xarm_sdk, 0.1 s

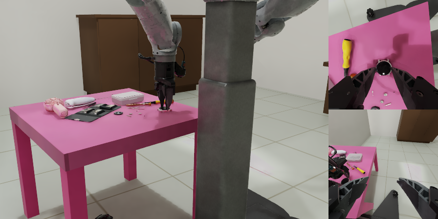R 244 -199 165, 78 13 -61, 16 -99 0, 79. L 268 24 21, 0 0 -100, -98 17 0, 37. Camera -669 613 323, 81 -51 -28, -53 -85 0
right.set_servo_cartesian([244.4, -198.7, 165.3, -180.0, -52.6, 9.1])
right.set_gripper_position(850)
left.set_servo_cartesian([268.3, 24.4, 20.9, 179.9, 0.0, -100.0])
left.set_gripper_position(396)

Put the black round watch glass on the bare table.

left.set_servo_cartesian([267.6, 24.5, 27.0, 179.8, 0.1, -100.1])
left.set_gripper_position(374)
